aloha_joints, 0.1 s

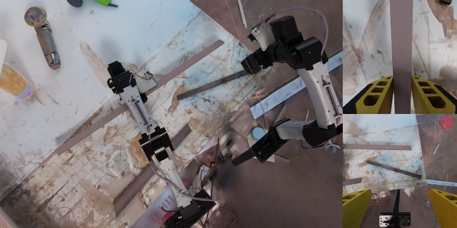R joints -13 76 98 -84 -5 -10, 271 -277 319, 49 -1 -87, -2 -100 0, 94. L joints -12 151 147 -85 14 82, 489 92 66, -1 -24 -97, -100 6 0, 26. Camera 93 246 1276, 20 -17 -97, -64 -77 0
[-0.202, 2.630, 2.574, -1.481, 0.251, 1.429, 0.27, -0.232, 1.320, 1.706, -1.461, -0.096, -0.182, 1.00]

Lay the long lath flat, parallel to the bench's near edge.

[-0.202, 2.633, 2.581, -1.487, 0.259, 1.428, 0.00, -0.232, 1.320, 1.706, -1.461, -0.096, -0.182, 1.00]
